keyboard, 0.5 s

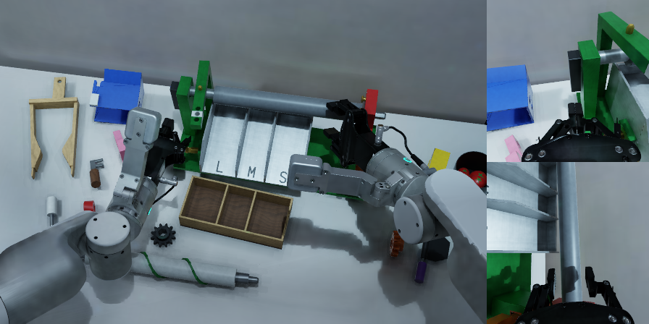R 137 900 575, -38 45 81, 5 -87 50, 37. L -121 973 613, 24 26 93, 97 0 -25, 0. Camera 1043, 0 87 49, 100 0 0

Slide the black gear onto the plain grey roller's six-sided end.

R> x1 L> a8 s59 k11 e4 j4 z51
